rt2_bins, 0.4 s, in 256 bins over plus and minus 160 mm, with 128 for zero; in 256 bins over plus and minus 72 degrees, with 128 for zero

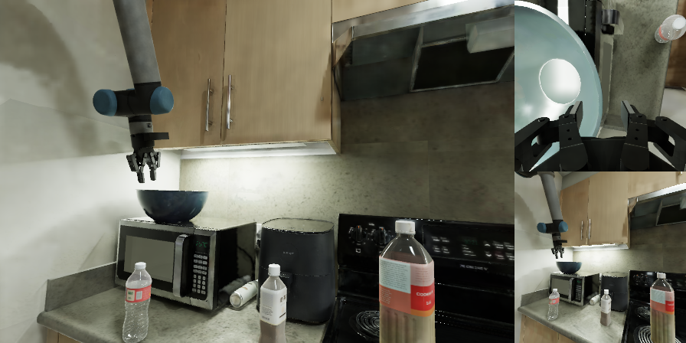R 664 210 453, 24 0 -97, -97 0 -24, 45. Camera -27 -488 412, 93 37 8, 36 -93 3

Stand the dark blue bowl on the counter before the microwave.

0 129 129 122 128 128 128 120
